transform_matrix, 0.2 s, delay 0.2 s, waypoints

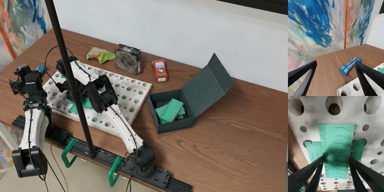R 209 199 63, 3 -3 -100, 100 0 3, 59. L 121 445 207, 36 93 -6, 93 -36 -6, 91. Camera -445 -429 1050, 61 26 -75, 40 -92 1
right matrix: -0.003 0.999 0.033 0.209 1.000 0.004 -0.031 0.199 -0.031 0.033 -0.999 0.063; gripper: 0.059
left matrix: 0.080 0.930 0.358 0.121 0.036 -0.362 0.932 0.445 0.996 -0.062 -0.063 0.207; gripper: 0.091

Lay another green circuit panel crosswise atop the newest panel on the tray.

right matrix: -0.001 0.999 0.041 0.210 1.000 0.002 -0.015 0.200 -0.015 0.041 -0.999 0.066; gripper: 0.048
left matrix: 0.082 0.929 0.361 0.122 0.039 -0.365 0.930 0.444 0.996 -0.062 -0.066 0.207
